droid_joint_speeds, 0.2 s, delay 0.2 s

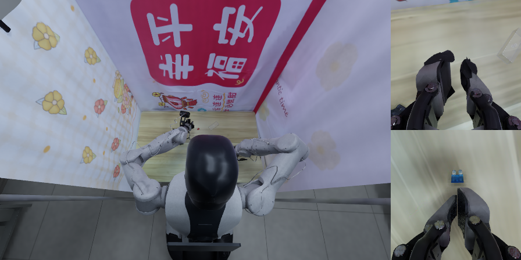R joints 33 -53 -77 -113 -8 -2 8, 324 -207 49, 12 34 -93, 94 -34 0, 0. L joints 33 -54 -15 -95 11 38 -19, 538 75 134, 71 -31 -63, -24 -95 20, 8. Camera -7 28 1303, 38 1 -92, 1 -100 -1

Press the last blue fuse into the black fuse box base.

[-0.18, -0.12, 0.13, 0.13, 0.06, 0.03, 0.04, 0.77, 0.00, 0.00, 0.00, 0.00, 0.00, 0.00, 0.00, 0.94]
